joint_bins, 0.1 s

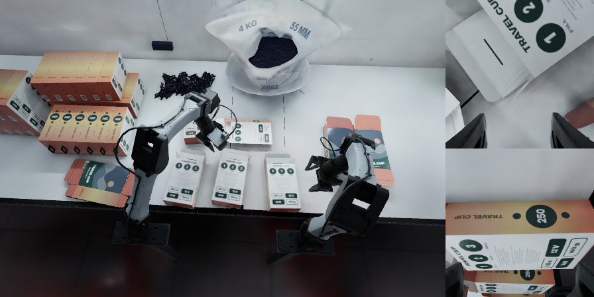R joints -23 86 61 -78 -23 63, 210 -324 113, -3 44 -90, -100 -5 1, 84. L joints -29 128 114 -76 24 106, 348 40 101, -20 -36 -91, -73 68 -11, 49. Camera -171 -16 987, 49 3 -87, 5 -100 -1

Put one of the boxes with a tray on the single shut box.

128 128 125 132 128 128 218 127 136 137 120 127 133 125
